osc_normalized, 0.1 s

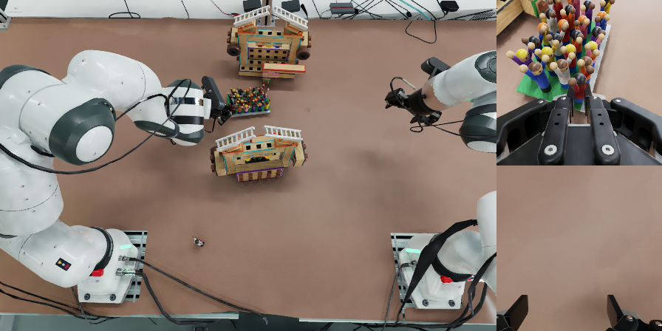R 419 -410 202, 25 5 -97, -49 -86 -17, 88. L 513 135 46, 31 -65 -70, -91 -42 -1, 14. Camera -49 58 1044, 33 1 -95, 1 -100 -1

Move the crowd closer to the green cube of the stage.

[0.000, 0.000, 0.000, 0.000, 0.000, 0.000, -1.00, 0.000, -0.001, -0.015, 0.000, 0.000, 0.000, 1.00]
